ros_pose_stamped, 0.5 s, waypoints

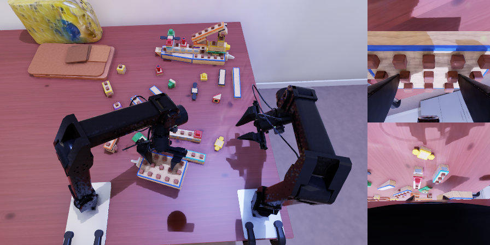R 233 -220 155, -3 71 -71, -100 -3 1, 48. L 116 45 113, -47 1 -88, -27 -96 13, 77. Camera -110 -43 851, 47 2 -88, 4 -100 0
right_pose: {position: {x: 0.2328, y: -0.2200, z: 0.1552}, orientation: {x: -0.662, y: 0.644, z: 0.276, w: 0.264}}
right_gripper: {position: 0.0485}
left_pose: {position: {x: 0.1162, y: 0.0452, z: 0.1131}, orientation: {x: 0.959, y: -0.147, z: -0.240, w: 0.030}}
left_gripper: {position: 0.0775}

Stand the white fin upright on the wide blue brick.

right_pose: {position: {x: 0.2328, y: -0.2200, z: 0.1551}, orientation: {x: -0.662, y: 0.644, z: 0.277, w: 0.264}}
right_gripper: {position: 0.0497}
left_pose: {position: {x: 0.1075, y: 0.0481, z: 0.0886}, orientation: {x: 0.966, y: -0.014, z: -0.259, w: -0.003}}
left_gripper: {position: 0.0362}
